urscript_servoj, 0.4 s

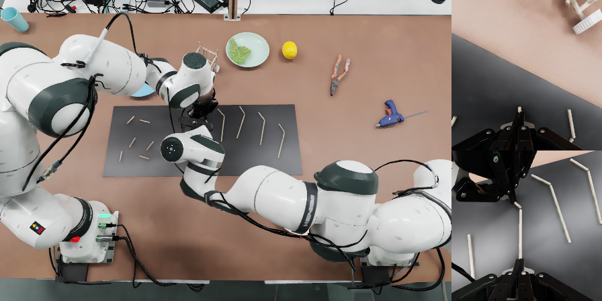R joints -77 -63 138 -80 15 132 86, 307 143 16, 42 -12 -90, -27 -96 0, 3. L joints -37 31 -7 -119 6 150 -78, 427 127 17, 0 0 -100, 49 -87 0, 3. Camera -105 33 1017, 36 0 -93, 1 -100 0
servoj([-1.3489, -1.0990, 2.4091, -1.3906, 0.2645, 2.2963, 1.4926]) # right
rq_move(247) # right
servoj([-0.6381, 0.5380, -0.1278, -2.0800, 0.1125, 2.6106, -1.3553]) # left
rq_move(246) # left

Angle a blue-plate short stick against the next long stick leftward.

rq_move(255) # right
servoj([-0.6301, 0.5402, -0.1351, -2.0744, 0.1071, 2.6007, -1.3400]) # left
rq_move(211) # left
